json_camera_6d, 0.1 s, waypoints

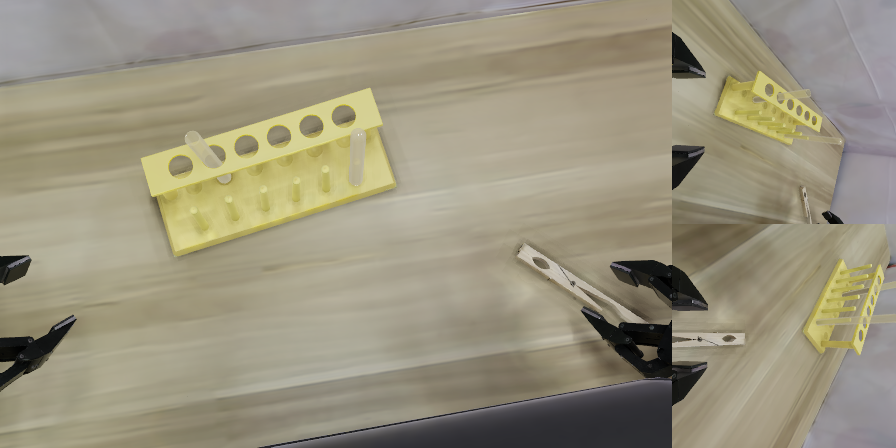R 253 67 883, -63 -29 72, 57 -80 17, 43. L -245 62 794, 64 -37 67, 62 77 -17, 57. Camera 941, 0 -21 -98
{"right": {"position": [0.253, 0.067, 0.883], "rotation": [-0.527, -0.522, -0.671, 0.574, -0.801, 0.172], "gripper": 0.043}, "left": {"position": [-0.245, 0.062, 0.794], "rotation": [0.450, -0.521, -0.725, 0.620, 0.767, -0.167], "gripper": 0.057}}

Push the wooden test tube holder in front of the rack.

{"right": {"position": [0.246, 0.061, 0.898], "rotation": [-0.517, -0.517, -0.682, 0.569, -0.803, 0.177], "gripper": 0.044}, "left": {"position": [-0.244, 0.062, 0.794], "rotation": [0.451, -0.520, -0.725, 0.619, 0.768, -0.166], "gripper": 0.058}}
